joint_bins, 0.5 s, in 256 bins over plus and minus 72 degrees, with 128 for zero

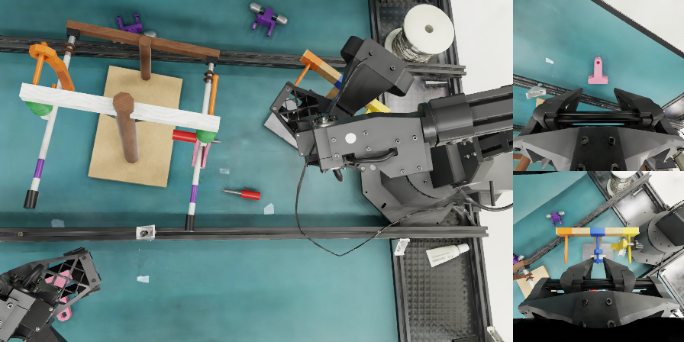R joints 8 -9 33 -23 90 138, 48 -250 150, 45 -31 -84, -56 -83 2, 20. L joints -31 14 14 2 67 36, -183 137 69, 7 4 -100, -38 92 1, 71. Camera -171 -3 758, 22 -22 -95, -3 -97 22

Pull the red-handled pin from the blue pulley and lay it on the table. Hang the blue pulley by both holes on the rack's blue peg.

127 127 129 128 127 127 24 128 130 129 128 125 128 227
